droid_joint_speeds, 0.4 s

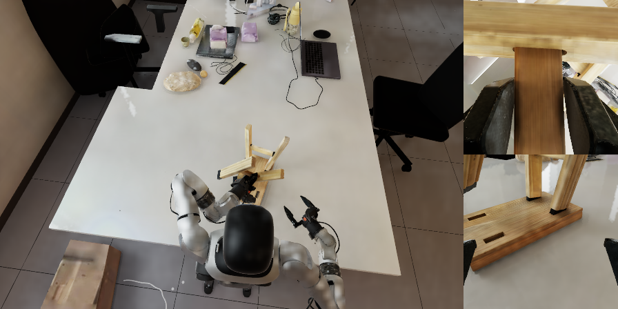R joints 34 -45 -6 -13 44 -14 41, 232 -192 110, 80 60 -9, 60 -80 -2, 77. L joints -86 36 -123 -45 71 82 -50, 299 -21 183, 83 -48 -28, 14 66 -74, 26. Camera -146 40 1057, 52 3 -86, 9 -100 3

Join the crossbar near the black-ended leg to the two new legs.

[-0.02, 0.04, 0.05, -0.02, -0.06, 0.00, -0.03, 0.00, 0.68, 0.48, 0.69, 0.04, -0.67, -0.85, 1.29, 1.00]
